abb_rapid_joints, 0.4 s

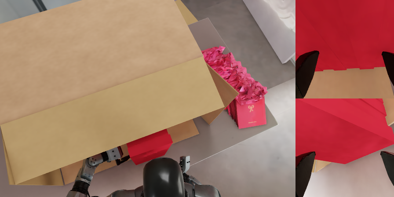R joints 30 -24 21 -48 63 25 6, 140 -11 67, 66 70 -26, 15 -47 -87, 82. L joints 12 75 3 -20 -36 -12 -46, 216 136 83, 36 -82 -44, -93 -26 -27, 82. Camera 47 50 1117, 35 -2 -94, -6 -100 -1
T_ROB_R: MoveAbsJ [30.1,-23.9,21.0,-47.8,63.2,24.8,6.4], vmax, fine, tool0;
T_ROB_R: g_MoveTo 81.8;
T_ROB_L: MoveAbsJ [12.3,75.0,3.3,-20.0,-36.0,-11.9,-45.7], vmax, fine, tool0;
T_ROB_L: g_MoveTo 81.8;

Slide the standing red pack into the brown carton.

T_ROB_R: MoveAbsJ [24.4,-22.0,21.6,-46.9,66.0,26.4,1.3], vmax, fine, tool0;
T_ROB_L: MoveAbsJ [5.6,74.9,-3.7,-27.1,-34.6,-3.5,-38.9], vmax, fine, tool0;
